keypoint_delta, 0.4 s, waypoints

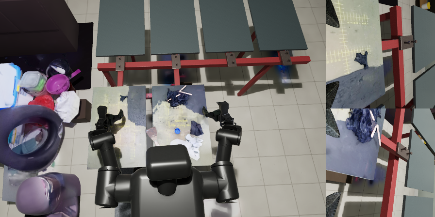R 324 1234 436, -28 59 76, 95 2 33, 95. L -327 1257 411, 13 62 77, 99 -5 -13, 95. Camera 1337, 1 95 31, 100 -1 0

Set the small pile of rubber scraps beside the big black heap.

L533499536442516517468527447
